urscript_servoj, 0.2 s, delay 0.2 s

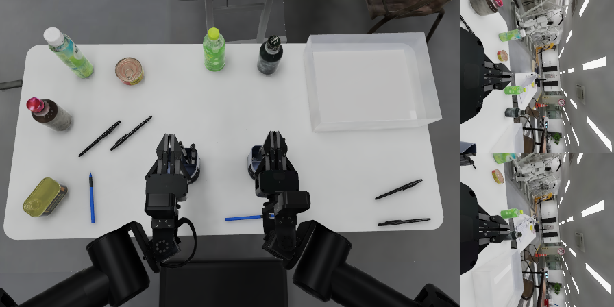R joints -11 -37 58 -112 -34 -8 -58, 470 -112 220, 100 -2 -8, -3 -100 -8, 8. L joints -16 43 -61 -117 35 1 61, 469 109 224, 100 -2 -8, -3 -100 -8, 7. Camera 302 6 847, 22 -4 -98, -4 -100 3
servoj([-0.1874, -0.6432, 1.0040, -1.9508, -0.5857, -0.1381, -1.0105]) # right
rq_move(237) # right
servoj([-0.2768, 0.7488, -1.0678, -2.0337, 0.6114, 0.0195, 1.0723]) # left
rq_move(237) # left

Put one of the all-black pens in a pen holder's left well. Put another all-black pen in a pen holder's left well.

servoj([-0.1418, -0.5673, 0.9889, -1.7654, -0.5355, -0.2479, -0.9253]) # right
rq_move(255) # right
servoj([-0.2521, 0.6731, -1.0940, -1.8501, 0.5567, -0.0925, 1.0179]) # left
rq_move(255) # left
